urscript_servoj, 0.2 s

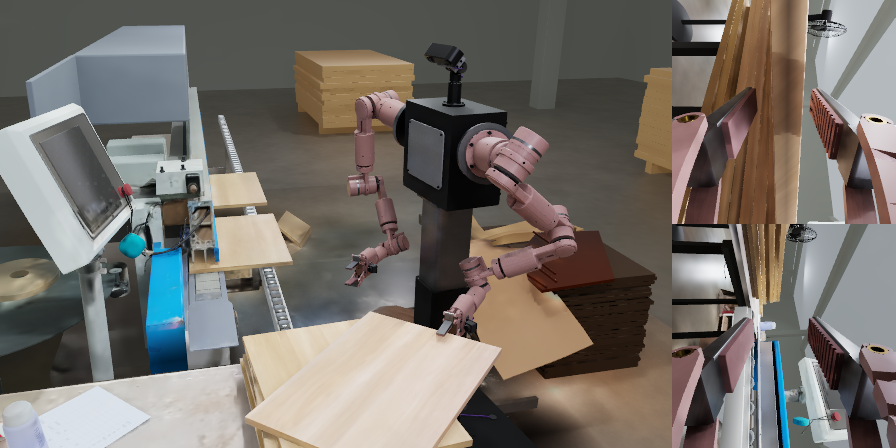R joints -94 93 21 -50 -141 64 61, 259 -60 66, 69 72 11, -8 -7 99, 44. L joints -39 -117 127 -99 -46 -82 -27, 237 498 129, 75 66 0, 0 0 100, 43. Camera 935 1679 923, -32 -88 -34, -94 34 0
servoj([-1.6493, 1.6159, 0.3735, -0.8744, -2.4588, 1.1231, 1.0698]) # right
rq_move(118) # right
servoj([-0.6762, -2.0362, 2.2114, -1.7311, -0.7987, -1.4376, -0.4772]) # left
rq_move(119) # left

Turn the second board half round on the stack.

rq_move(115) # right
servoj([-0.7314, -2.0736, 2.2091, -1.6998, -0.8072, -1.4572, -0.4462]) # left
rq_move(115) # left
